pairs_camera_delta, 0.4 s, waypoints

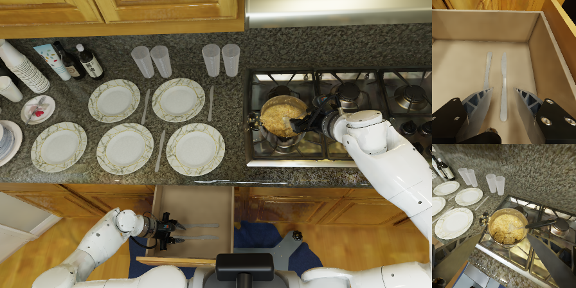R 289 -94 966, -22 -25 94, 92 -37 11, 84. L -136 385 1255, 67 34 66, -1 89 -46, 40. Camera 1144, -8 -46 -88

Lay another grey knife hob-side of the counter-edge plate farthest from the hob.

R: position x=+0 y=+0 z=+0 grip=-1 | L: position x=+2 y=+5 z=+4 rotation rx=-0.2 ry=+0.1 rz=+0.0 grip=+1
